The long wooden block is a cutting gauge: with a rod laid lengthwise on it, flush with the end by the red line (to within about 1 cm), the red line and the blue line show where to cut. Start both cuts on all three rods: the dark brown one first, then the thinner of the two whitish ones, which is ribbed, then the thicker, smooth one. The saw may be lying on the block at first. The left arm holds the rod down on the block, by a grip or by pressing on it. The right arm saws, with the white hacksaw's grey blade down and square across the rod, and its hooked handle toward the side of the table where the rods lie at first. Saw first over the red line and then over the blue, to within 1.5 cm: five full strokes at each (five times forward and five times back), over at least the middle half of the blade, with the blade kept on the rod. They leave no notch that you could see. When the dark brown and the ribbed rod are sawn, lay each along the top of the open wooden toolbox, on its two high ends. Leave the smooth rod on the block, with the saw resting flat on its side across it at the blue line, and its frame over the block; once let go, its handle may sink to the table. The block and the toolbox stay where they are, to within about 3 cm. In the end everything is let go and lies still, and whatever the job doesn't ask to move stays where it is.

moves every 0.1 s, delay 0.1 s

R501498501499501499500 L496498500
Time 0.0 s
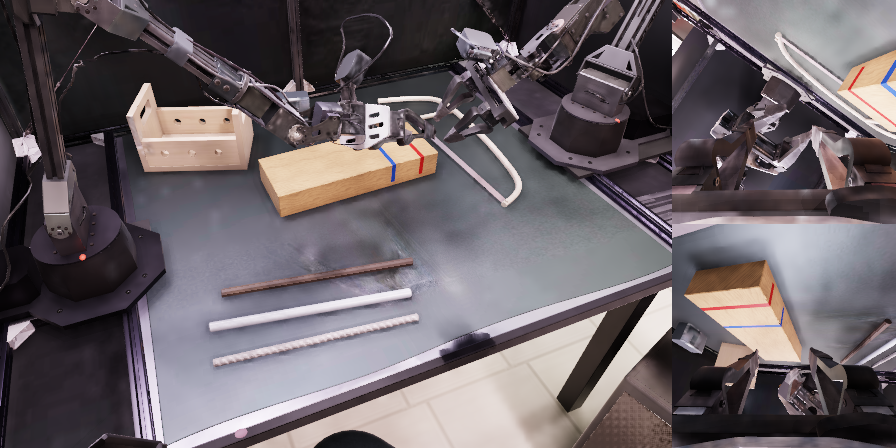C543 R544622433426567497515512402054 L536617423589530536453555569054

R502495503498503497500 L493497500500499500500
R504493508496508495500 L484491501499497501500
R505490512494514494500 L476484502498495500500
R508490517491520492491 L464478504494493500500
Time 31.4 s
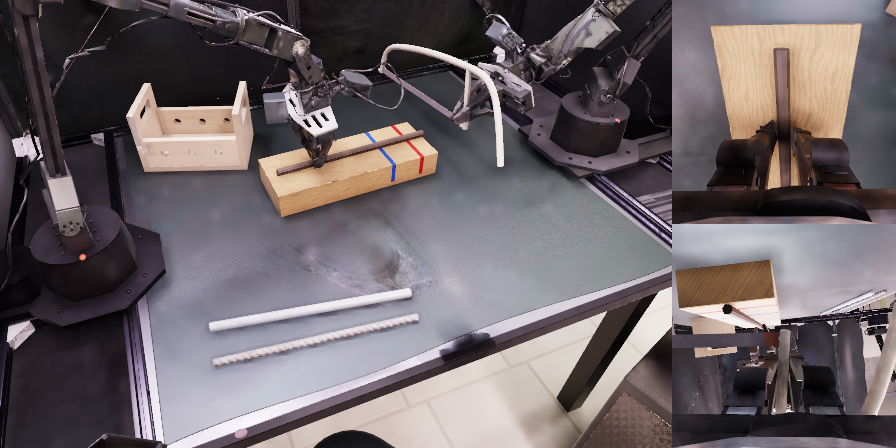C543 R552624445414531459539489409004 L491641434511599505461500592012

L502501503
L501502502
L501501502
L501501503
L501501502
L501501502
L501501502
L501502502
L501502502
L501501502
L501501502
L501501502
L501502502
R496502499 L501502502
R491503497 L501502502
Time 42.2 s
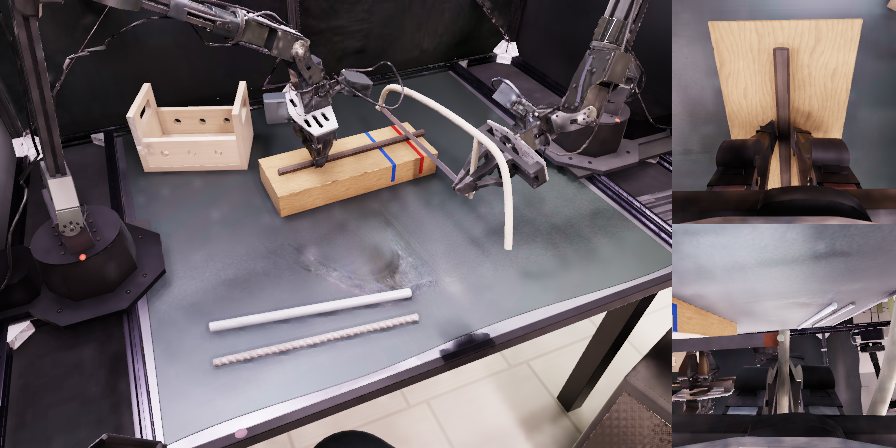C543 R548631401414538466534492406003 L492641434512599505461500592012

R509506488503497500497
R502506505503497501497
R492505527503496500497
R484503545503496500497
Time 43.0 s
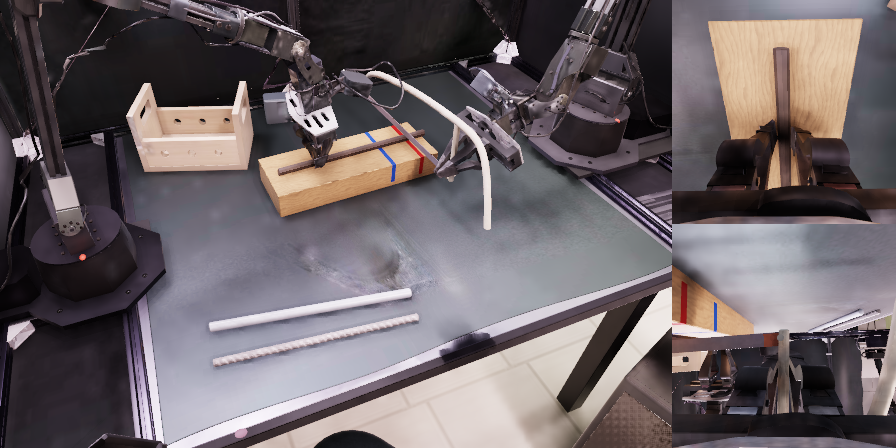C543 R539632419415538464537496407003 L492641434512599505461500592012

R482499546500499500497
R489500531500500499497
R498501505499500499497
R504502488498501499497
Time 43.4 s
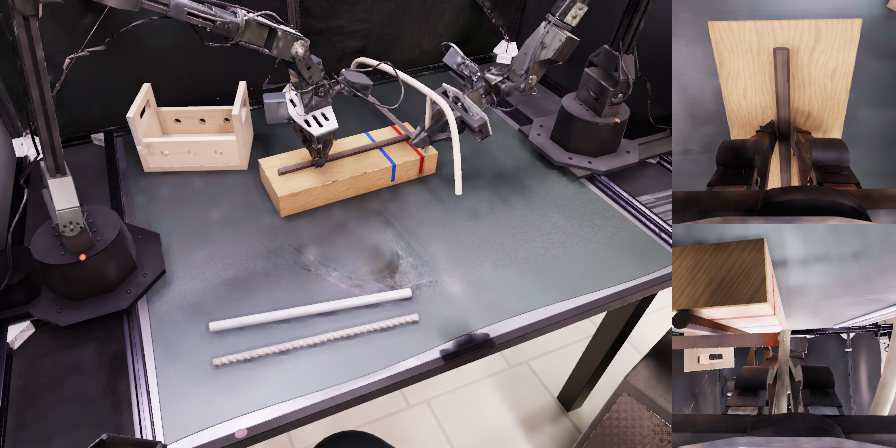C543 R533632437414538466534494406003 L492641434512599505461500592012

R512500464
R520500444498500499497
R529497421498496500498
R534496412498495500498
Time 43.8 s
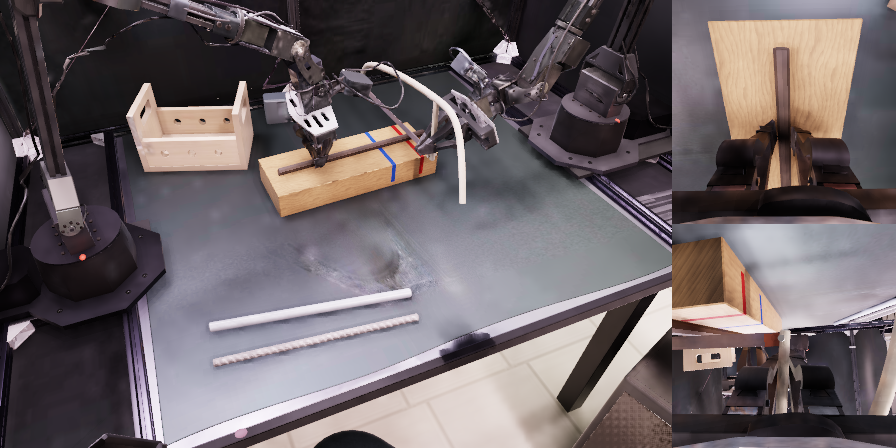C543 R537631423412537469530492405003 L492641434512599505461500592012

R534498417498496500497
R532499424499496500498
R525503445501497500497
R520505462503497500497
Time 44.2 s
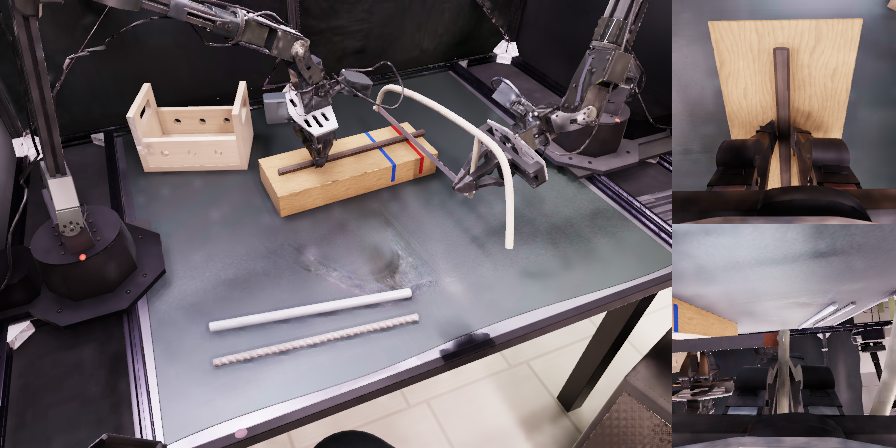C543 R548631401414538466534492406003 L492641434512599505461500592012

R509507488503497500497
R502506506503497500497
R492505527503496501498
R483503545503496501498 L500502501
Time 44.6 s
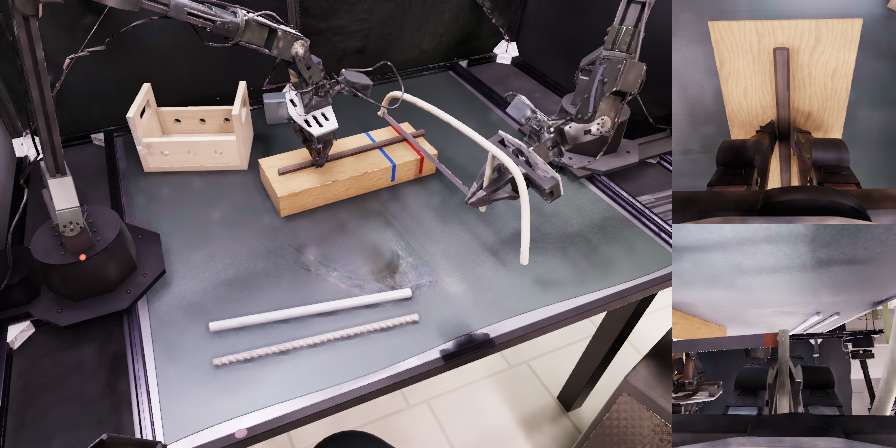C543 R550634399415540464537497407003 L492641434512599505461500592012

R473496558
R469493564500498502498
R470492563499498502498
R473494560499498502498
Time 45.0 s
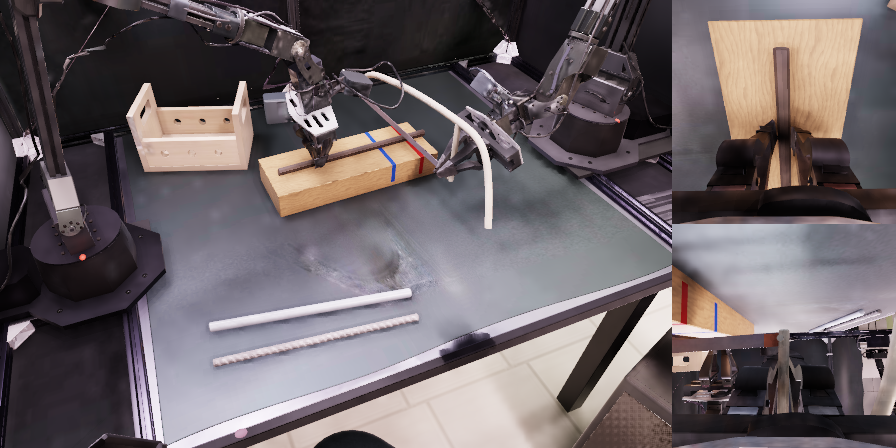C543 R538632422414538465537496407003 L492641434512599505461500592012

R482498546500499500498
R490500531500500499498
R495500512
R497500501
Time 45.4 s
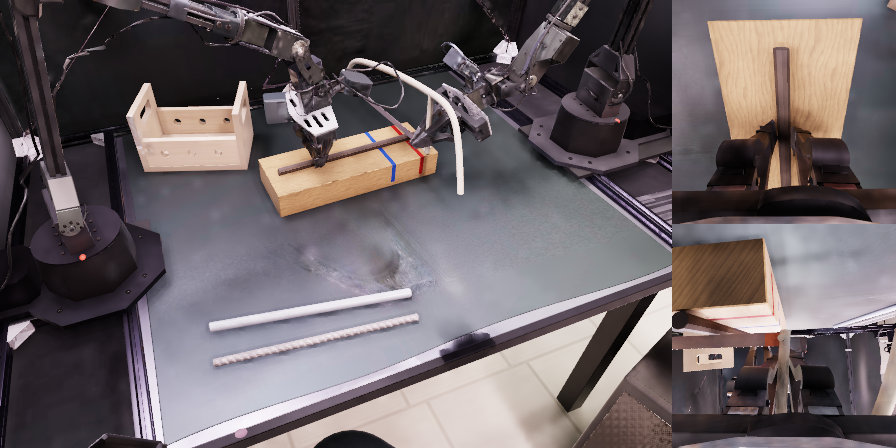C543 R533632436414538466535494406003 L492641434512599505461500592012

R498500499
R498499497
R498500498
R498499497
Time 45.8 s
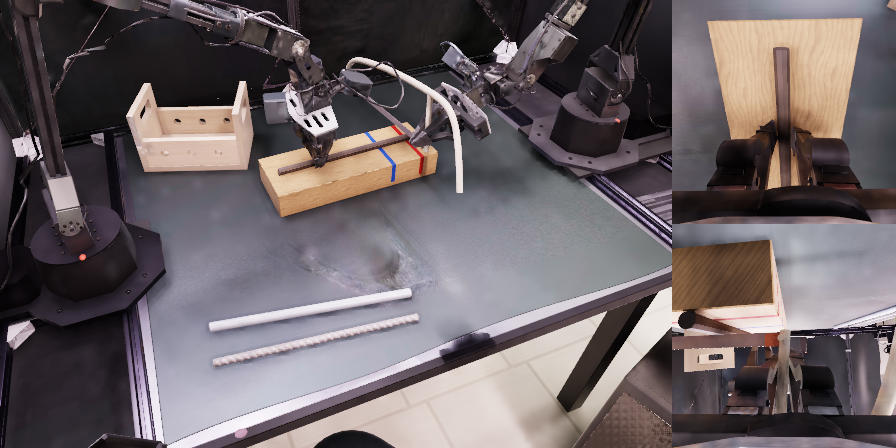C543 R533632437414538466535494407003 L492641434512599505461500592012

R498500497
R499500497
R499500498
hold
hold
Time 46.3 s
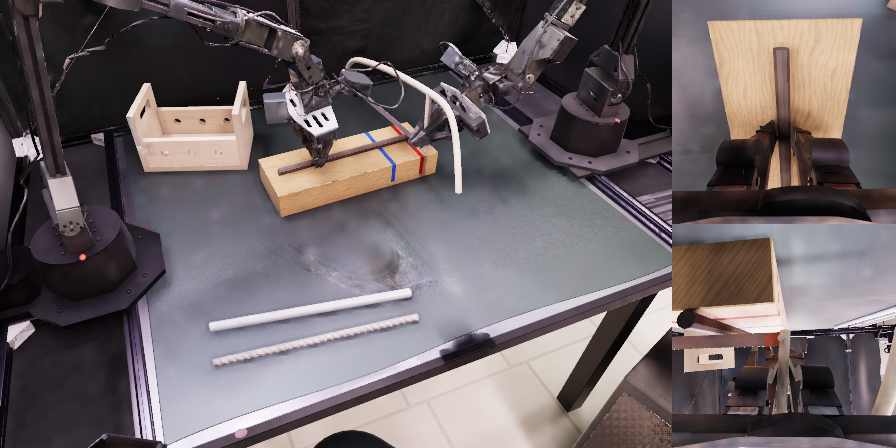C543 R532632437414538466535494406003 L492641434512599505461500592012

hold
R498496498
R496493497500500499498
R486491493502502496498
R477488489503504494498
R471490485503504495498
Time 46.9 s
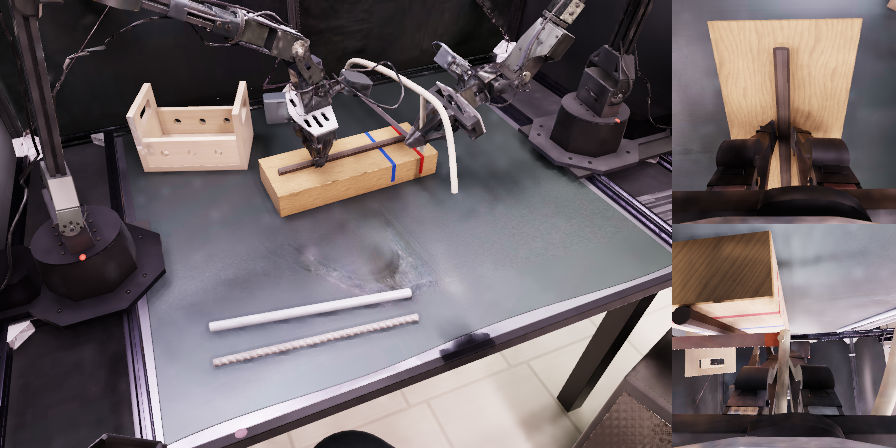C543 R529632436416543468532494406003 L492641434512599505461500592012

R469492485503503497498
R473499488
R480505491
R487504495
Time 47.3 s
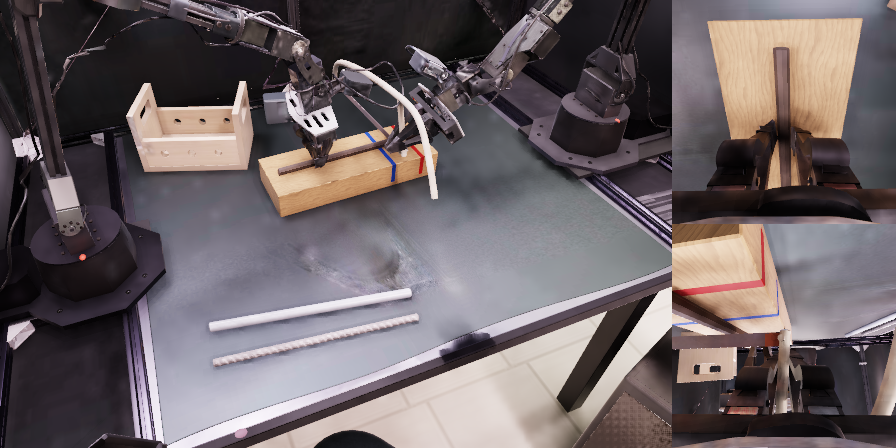C543 R520632432417549473528494404003 L492641434512599505461500592012

R492501496
R497501497
R499500497
R504501490498501500498
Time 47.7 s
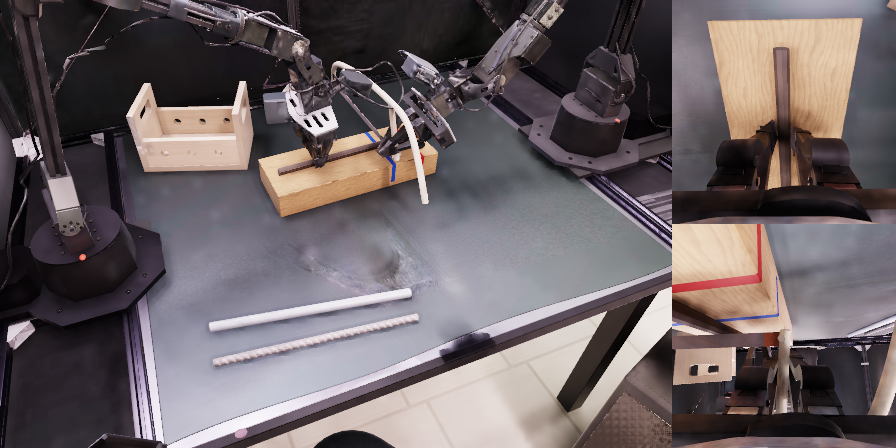C543 R518633431416547473528495404002 L492641434512599505461500592012

R507502484497502499498
R516501463497502499498
R524499443497500499498
R532498423497498500498
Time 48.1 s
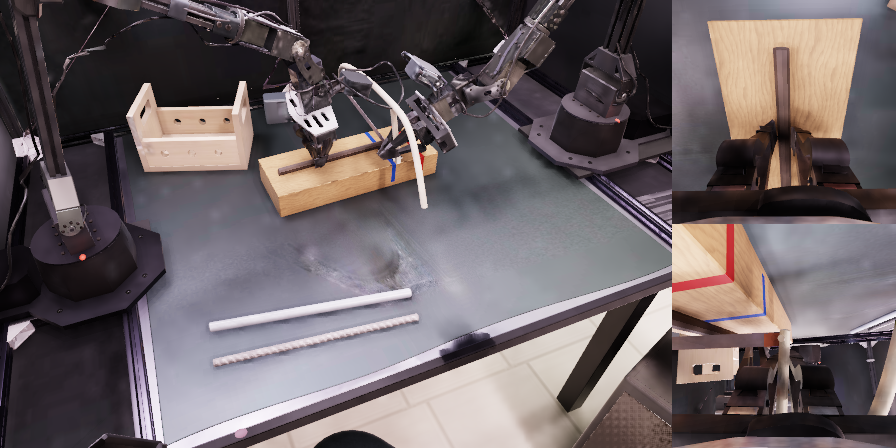C543 R520632423415546476524493403002 L492641434512599505461500592012

R535496416498498500498
R533497423498499500498
R531497430499499500498
R524501452500499499498
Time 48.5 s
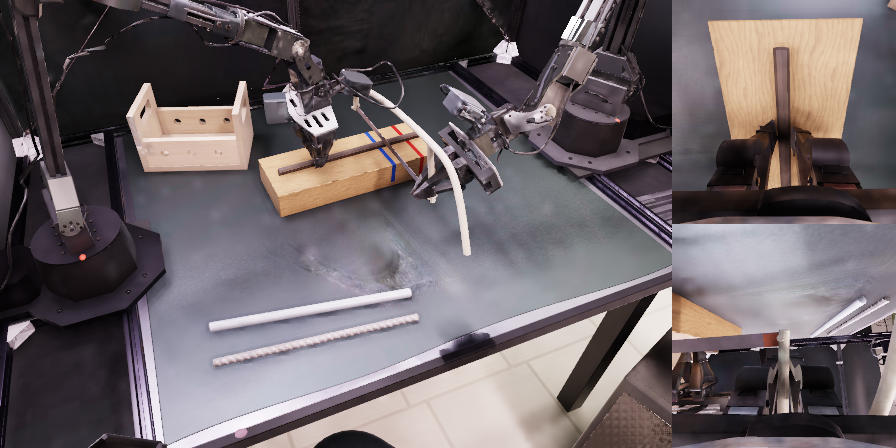C543 R531633398416546473528494404002 L492641434512599505461500592012

R518503468501499499498
R507505495502499500498
R499504512503498500498
R489502535503498501498
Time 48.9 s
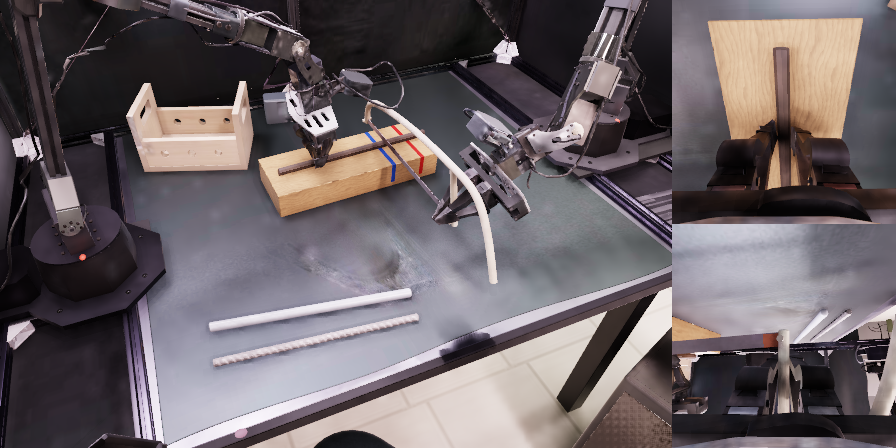C543 R537635389417548472530496405002 L492641434512599505461500592012

R480500553502499500498
R470494569500500501498
R466490575
R468491574500501502498
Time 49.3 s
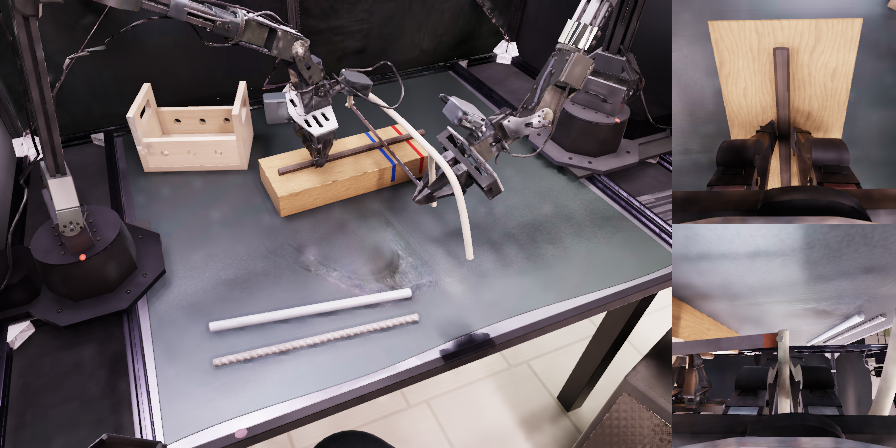C543 R529635405417548471532498405002 L492641434512599505461500592012

R472493570500501502498
R482494553499502501498
R489496540498502499498
R500498514497503499498
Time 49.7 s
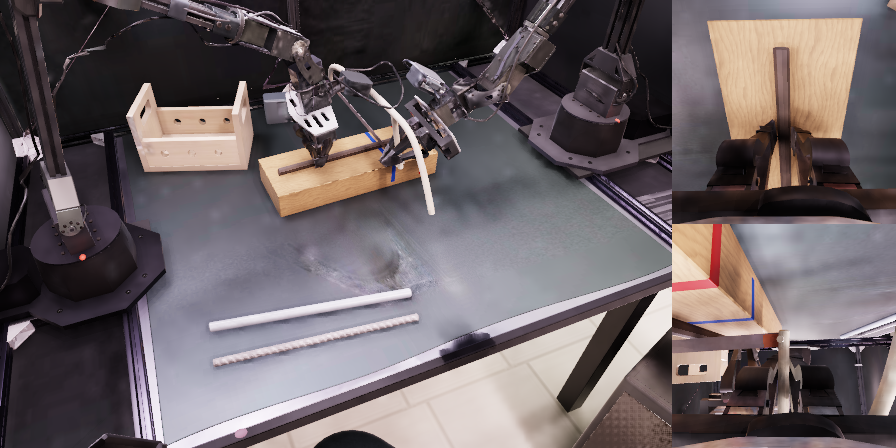C543 R518634426416547472530496405002 L492641434512599505461500592012

R506500497497504499498
R515499473497504499498
R523497452497503499498
R532496428
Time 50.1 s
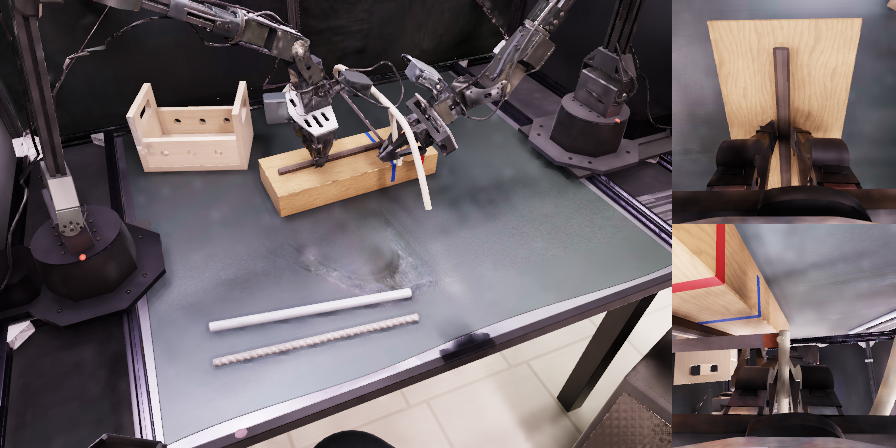C543 R519633425414546476524493403002 L492641434512599505461500592012

R535495417498498500498
R534495422498498500498
R531497432499498500498
R523501453500499500498
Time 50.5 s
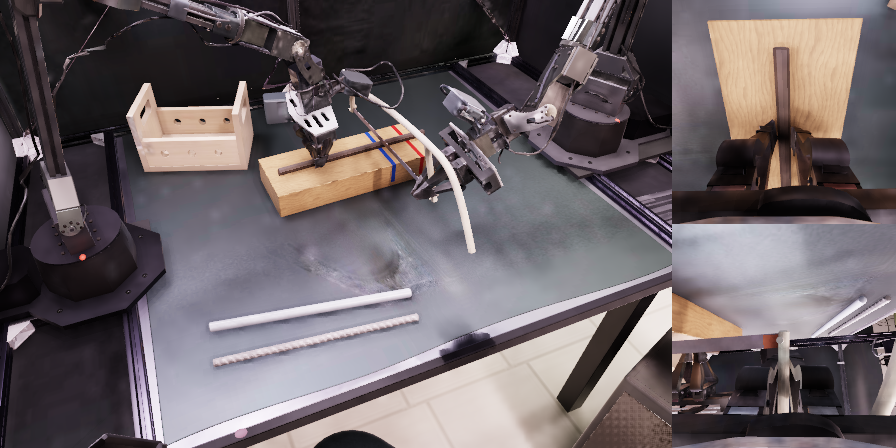C543 R531632398416547473527494404002 L492641434512599505461500592012

R518503469501499500498
R507504494502499500498
R500505511502499500498
R489503534502498500498
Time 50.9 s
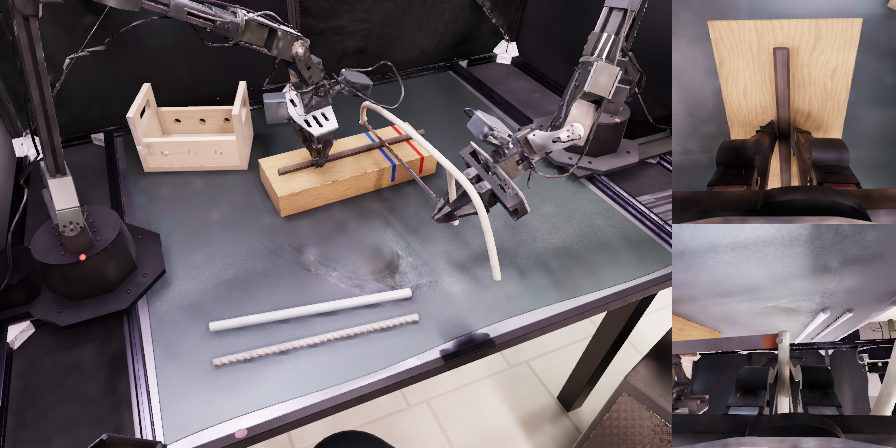C543 R537634389416548473529497404002 L492641434512599505461500592012

R481502552
R471495570500501500498
R466492577500501501498
R468492575499501501498
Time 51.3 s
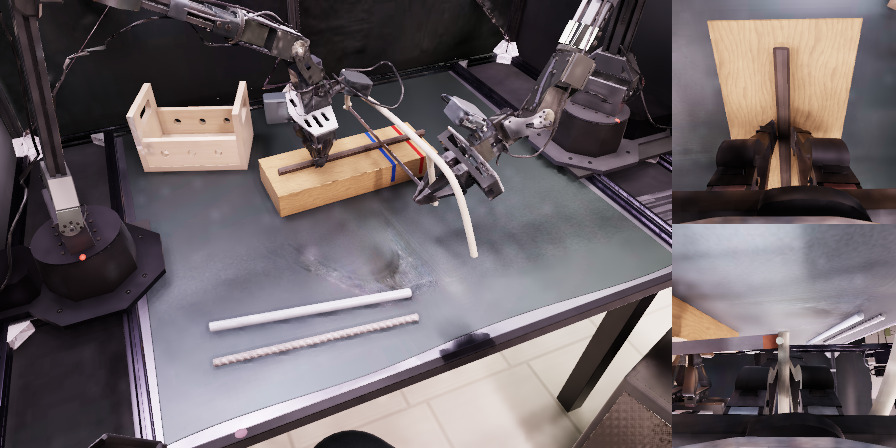C543 R527635408417547471532498405002 L492641434512599505461500592012

R472493571499502501498
R481495554499502500498
R489496539499503499498
R497497521
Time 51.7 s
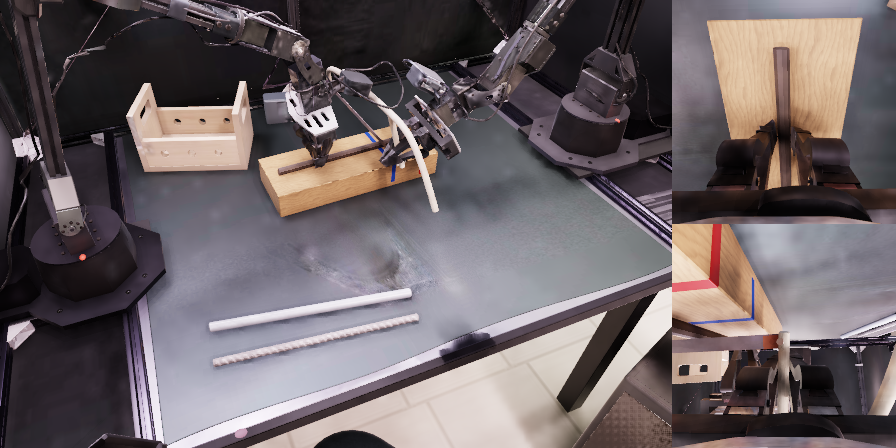C543 R518634427416547473529496404002 L492641434512599505461500592012

R499497510
R500497507
R499497507
R500497507
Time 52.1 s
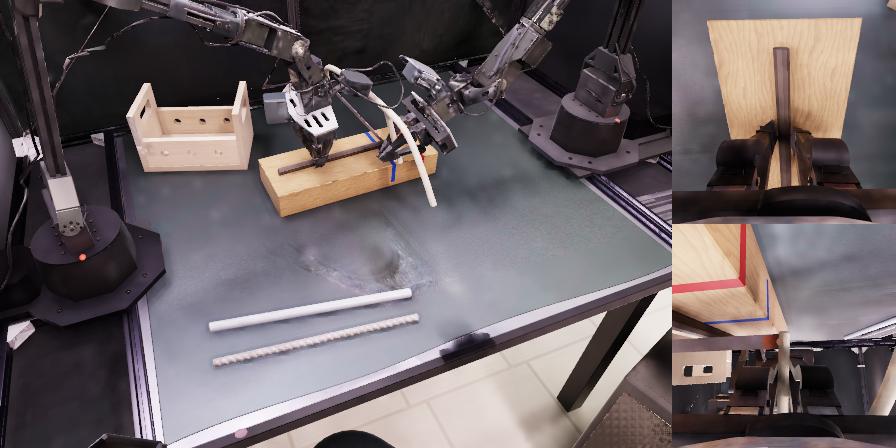C543 R518634428417548472530496405002 L492641434512599505461500592012

R500497507
R500497506
R500497504
hold
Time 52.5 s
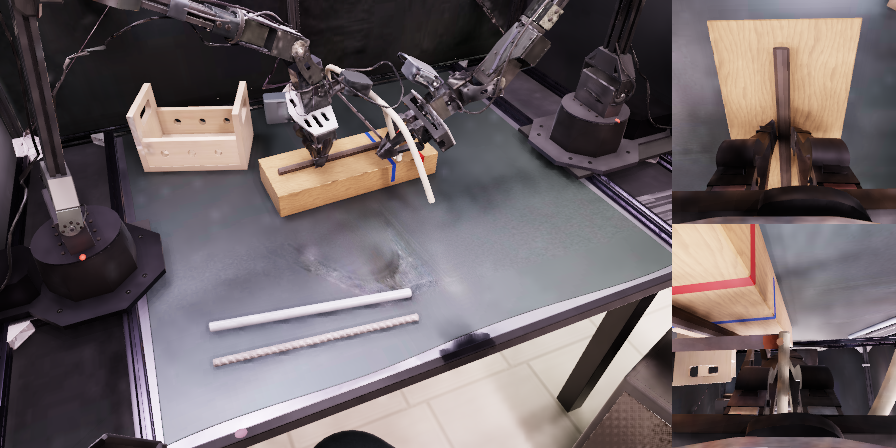C543 R517633430416548474527495404002 L492641434512599505461500592012

R501498498
R501499497
R501499498
R500499498
R500499498
R500499498
R500499498
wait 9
R501496494494501513498
R502495493492501517498
R504496490489502524499
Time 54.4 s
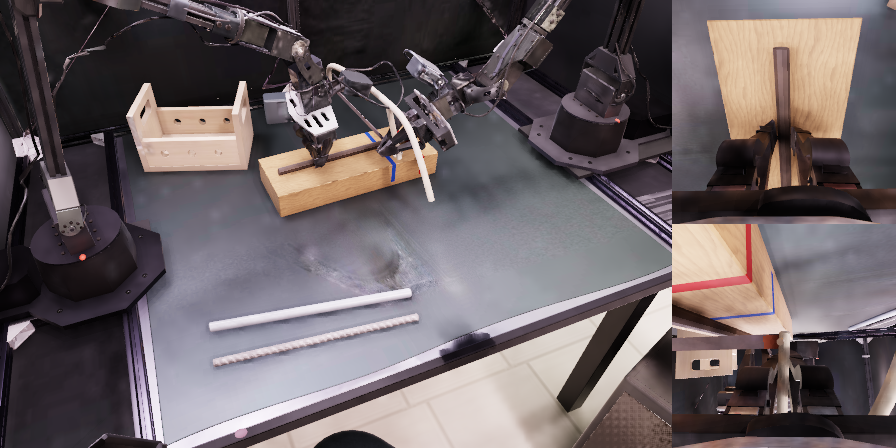C543 R518631430412539473527494404002 L492641434512599505461500592012

R506500493491502519499
R513500475494502511498
R519501456497502503498
R526502434
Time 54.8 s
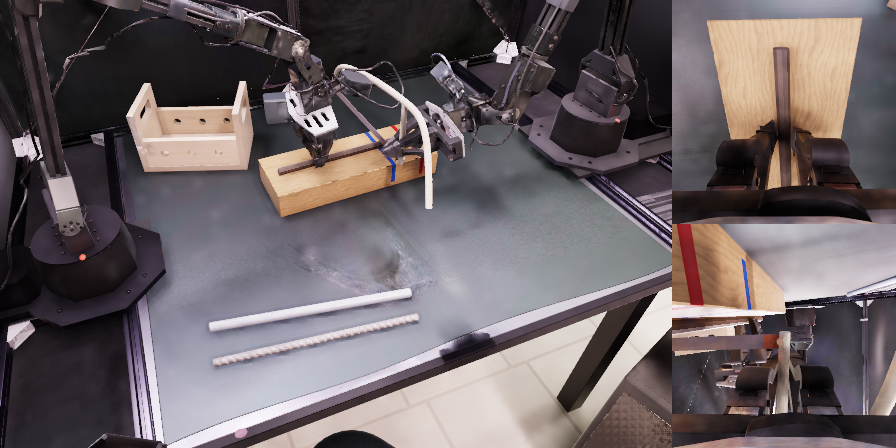C543 R521629422405516473525490404002 L492641434512599505461500592012

R530502424499499499498
R529503428
R527505435
R520508455501500499498
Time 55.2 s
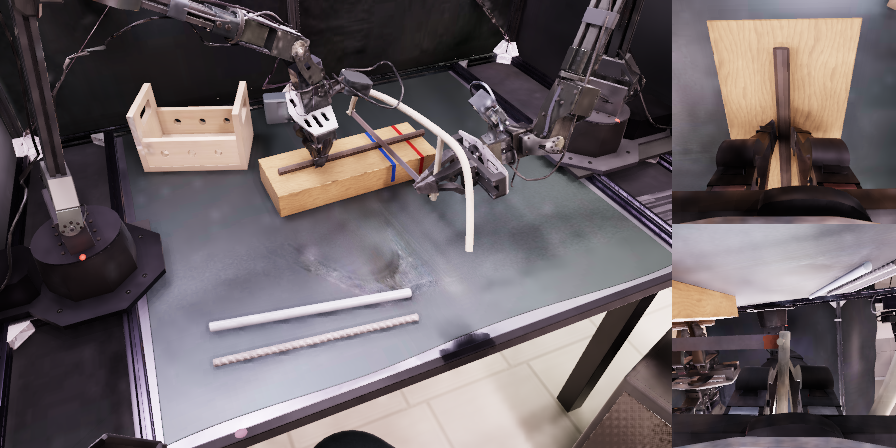C543 R533628395406516471528490404002 L492641434512599505461500592012

R516511470502500498498
R506514497504500498499
R498513514503500498499
R488511536503499498499
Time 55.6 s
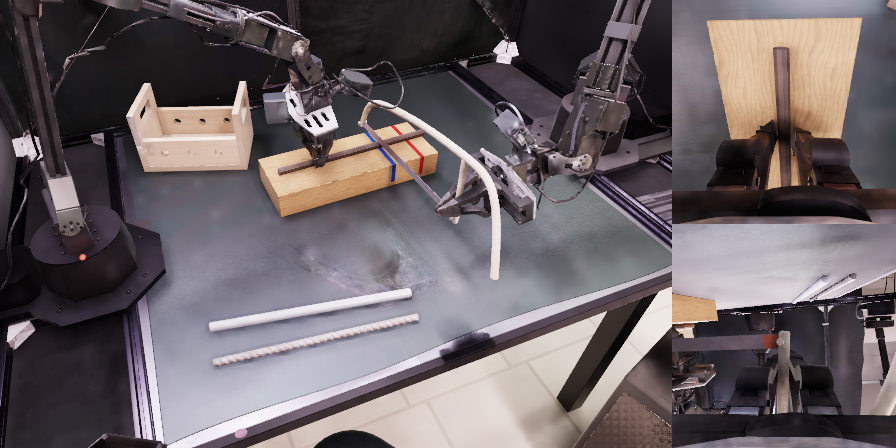C543 R537630389406517469530492405002 L492641434512599505461500592012

R479509553
R469503569
R466501576498502499499
R467500574
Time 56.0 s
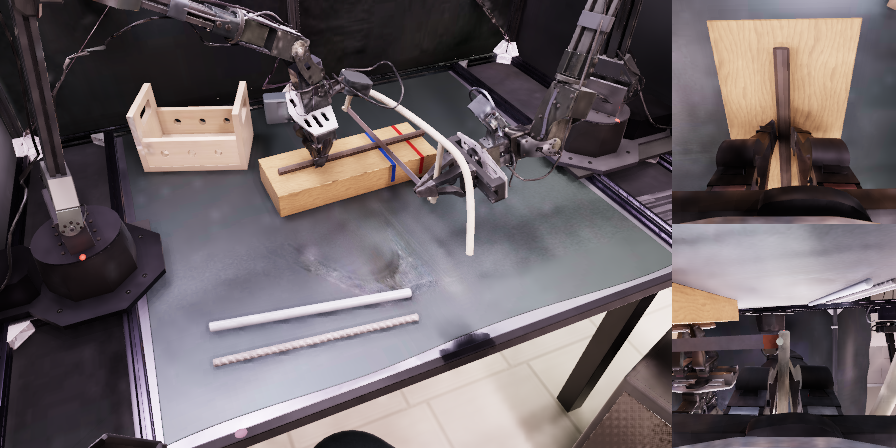C543 R529631405407518469531494405002 L492641434512599505461500592012

R471499568
R481502552499501498499
R488501538499502498498
R499502510498501499498
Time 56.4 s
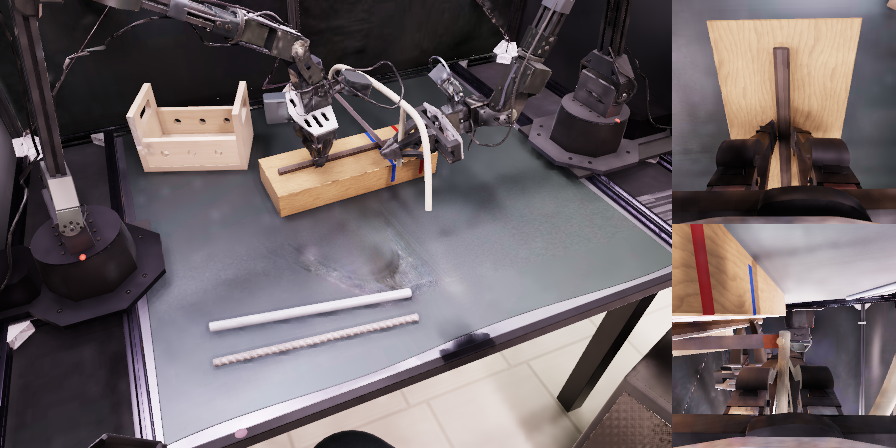C543 R518630428406517472527492404002 L492641434512599505461500592012

R505502493498502499498
R514500468
R520500450498501499498
R527499432
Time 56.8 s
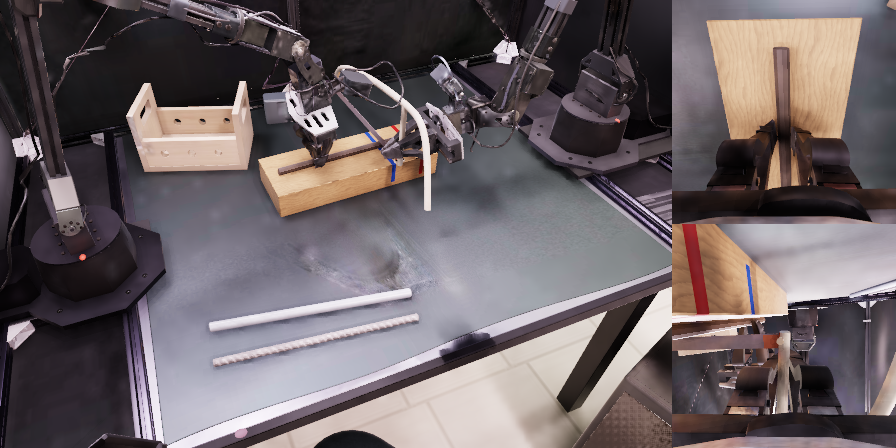C543 R520630424405517474525491403002 L492641434512599505461500592012

R529497423497499500498
R530500425
R528505434500500499498
R522510454502500498498
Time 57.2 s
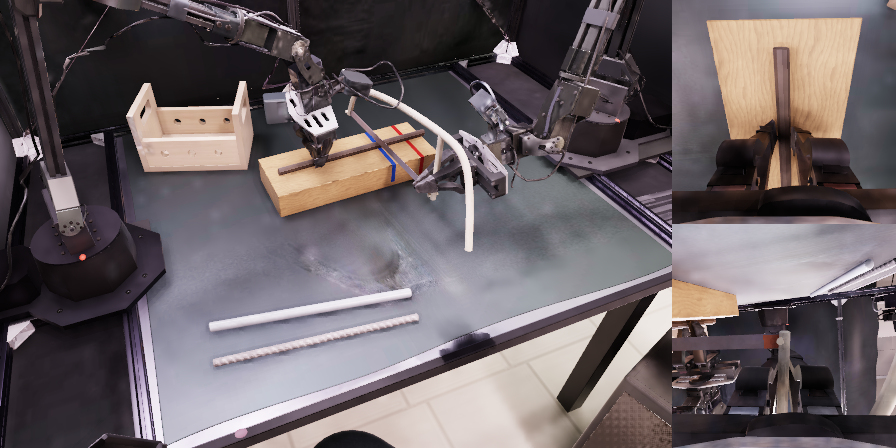C543 R531628398405515471527489404002 L492641434512599505461500592012

R516512470503500498498
R505513496503500497498
R498513514503500497499
R487512536503500498499
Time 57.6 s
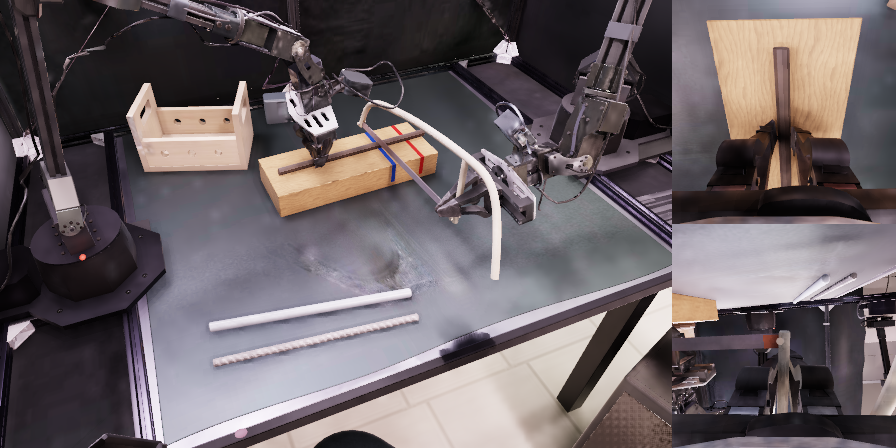C543 R537630389406517471528492404002 L492641434512599505461500592012

R479510554502500498499
R470503569
R466499576498502499499
R468499573498502499499
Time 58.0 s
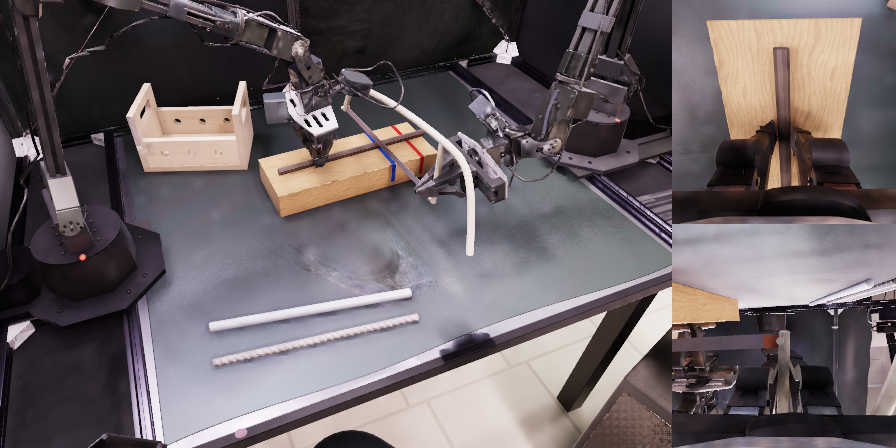C543 R527630409406517470530494405002 L492641434512599505461500592012

R471501569
R480502552498501498499
R487501538499501499498
R499502511499501499498
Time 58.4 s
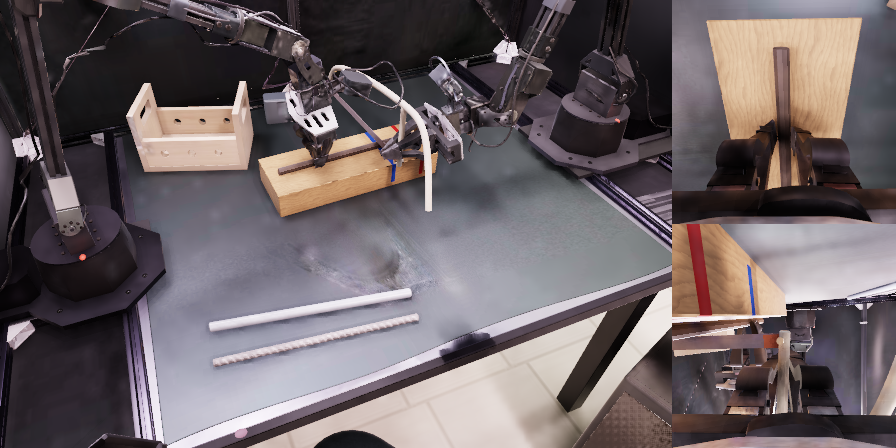C543 R518630429405517472527492404002 L492641434512599505461500592012

R506503493499502498498
R514501467498501499499
R520500448498500499498
R527498431498500500498
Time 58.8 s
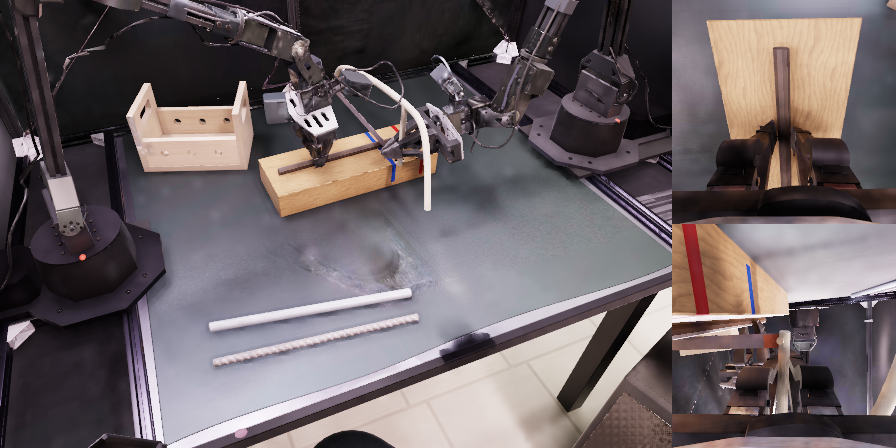C543 R521630422405517475524491403002 L492641434512599505461500592012

R530498423
R530501426499499499498
R528504434
R521509456501501498499
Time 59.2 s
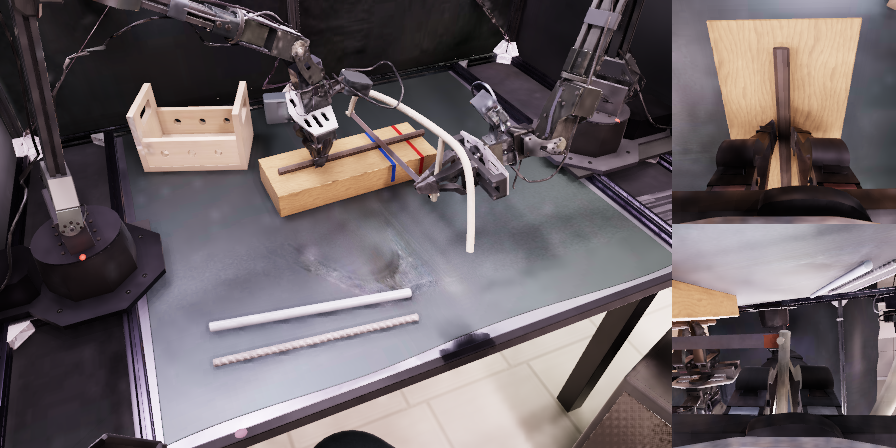C543 R533628395405516472526490404002 L492641434512599505461500592012

R516512471502500498498
R506513495503499498499
R498513513503499498499
R488513536503500498499
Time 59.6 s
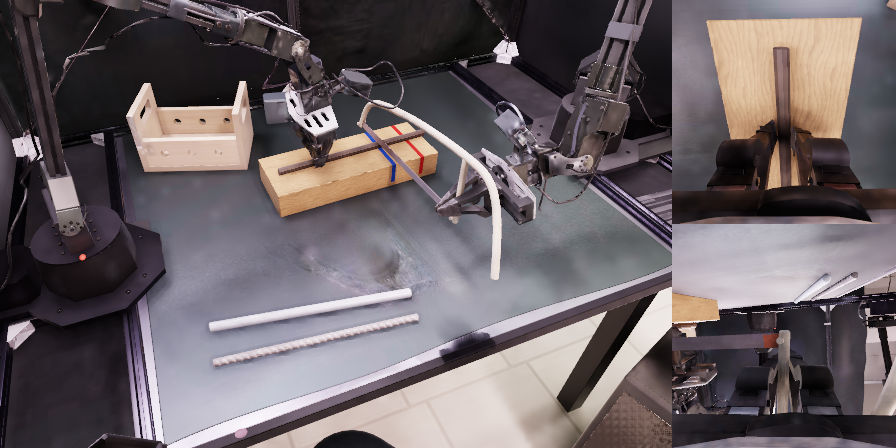C543 R537630389406517471528492404002 L492641434512599505461500592012

R479510554
R469504570500502498499
R465500576498502499499
R467500575498502499499
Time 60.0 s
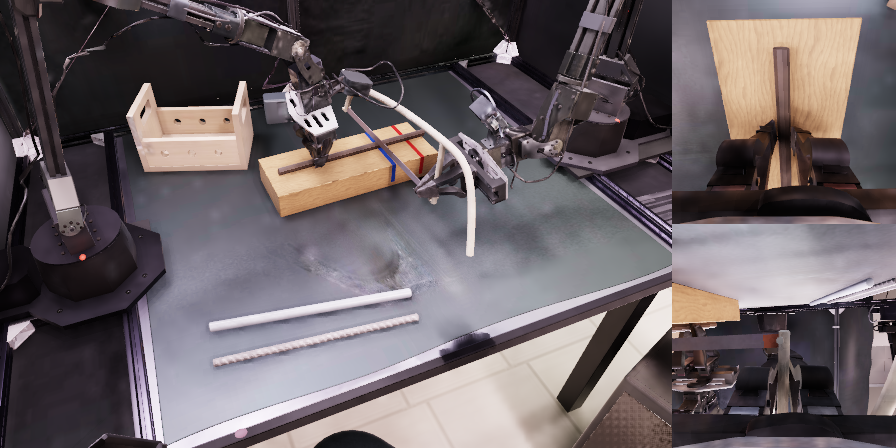C543 R527630409406517471529494404002 L492641434512599505461500592012

R471501569
R481502552499501498499
R487502538498502498499
R495501518
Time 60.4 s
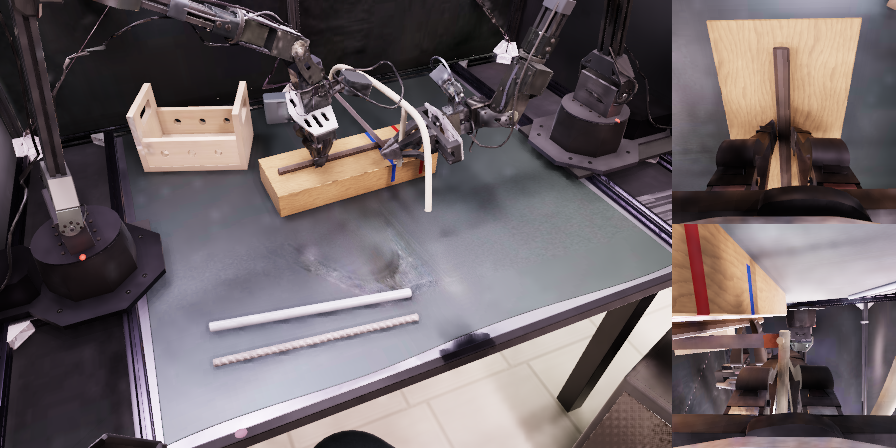C543 R518630429405517474525492404002 L492641434512599505461500592012

R499501506
R500501502
R500501503
R500501503
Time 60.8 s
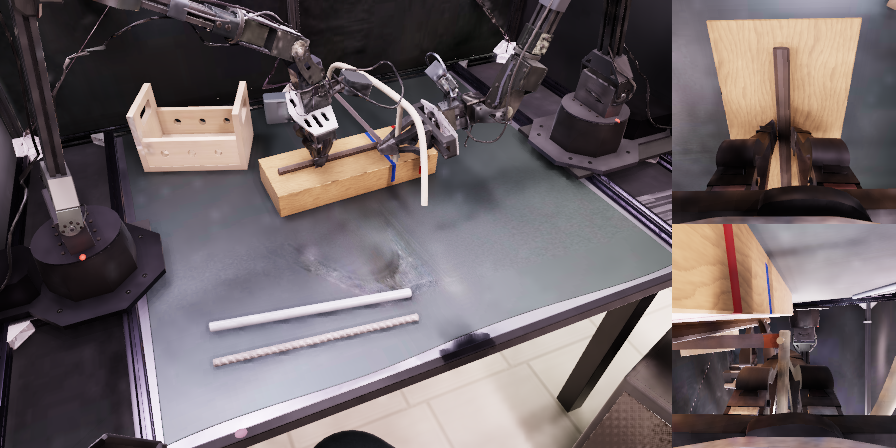C543 R517630430405517473526492404002 L492641434512599505461500592012

R500501504
R500501503
R500501503
R501501502
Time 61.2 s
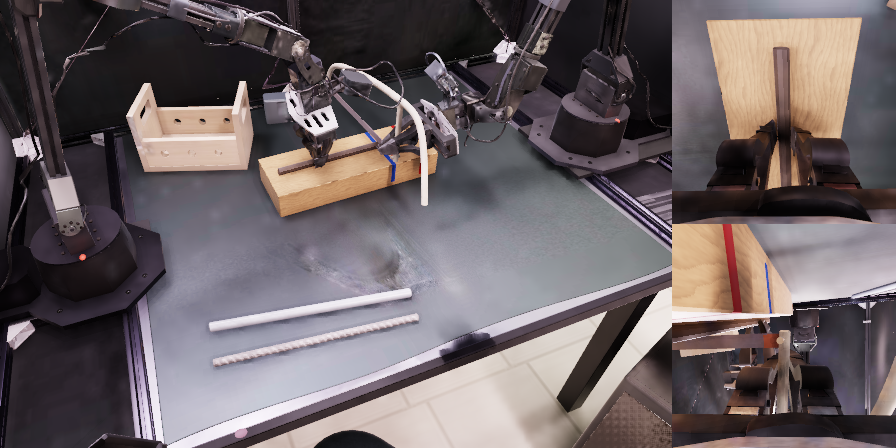C543 R517630430405517473526491404002 L492641434512599505461500592012

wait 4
R502495501
R504490502
R519482508501500499499
R533477514
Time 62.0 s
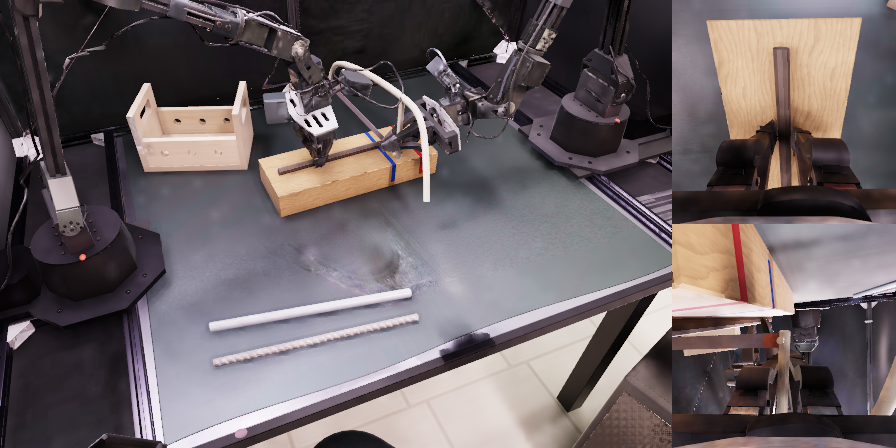C543 R519628432405519473525491404002 L492641434512599505461500592012

R545481519501499498499
R551487521502499498499
R550496520502499497499 L499497500
R545500517502499497499 L498494499
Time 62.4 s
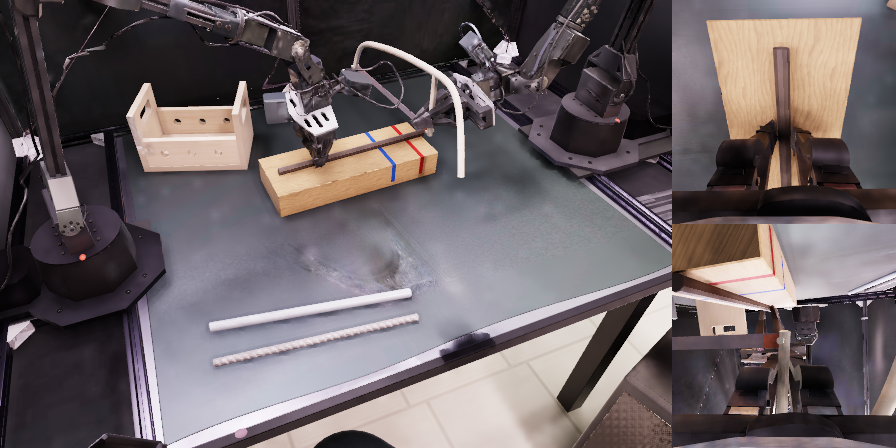C543 R537621440406521474525491404002 L492641434512599505461500592012

R536504513 L493484498
R529506511 L488474498
R519509506 L481459502
R511508503 L475449507
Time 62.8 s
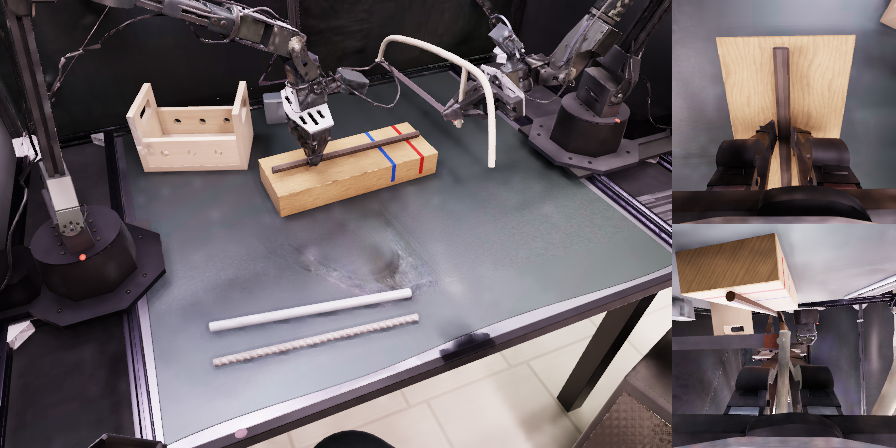C543 R548622445406522474525492403002 L487637433510599503461501592012

R505506500 L464443514502500497490
R501504499 L454442518502500497490
R499503498 L445447524502502497490
R499503499 L440453527501504497490
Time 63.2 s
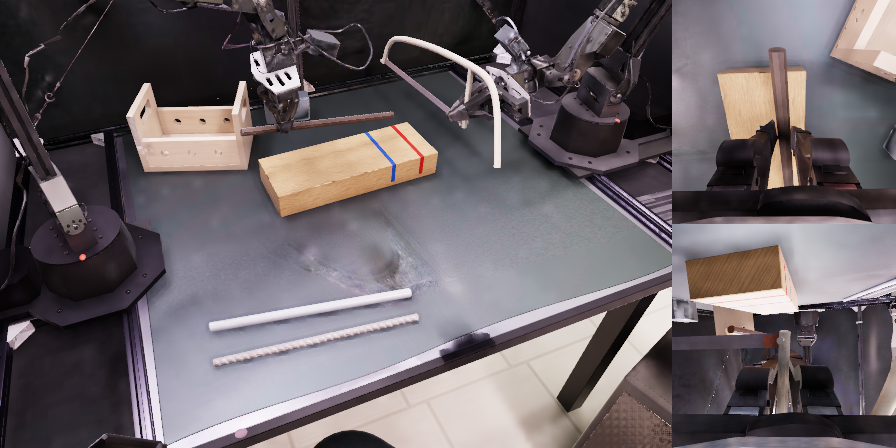C543 R550623445406522474525492404002 L474622437510599504464500593012

R499504498 L436462530501507497490
R499504498 L435467531501508497490
R499503499 L435473534502509497490
L436476536502510496490
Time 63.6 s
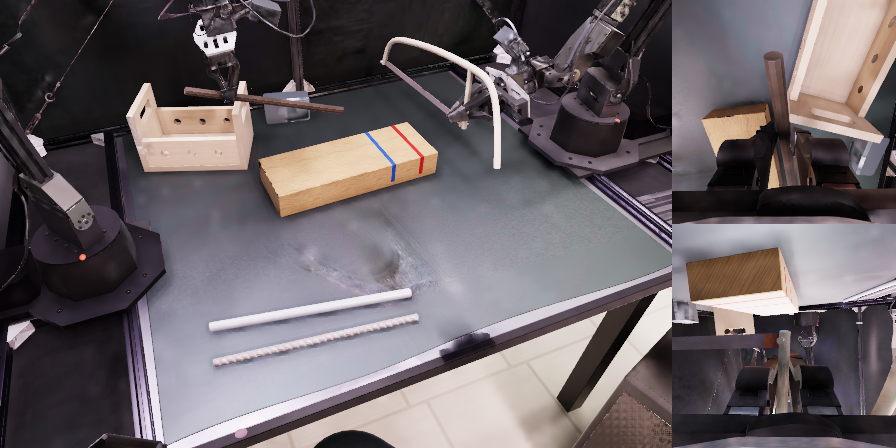C543 R550624445406523473525492404002 L447612448510600501476502597012

L436482538503512497490
L436488539503512497490
L443498536502511497490
L445504534501509499490
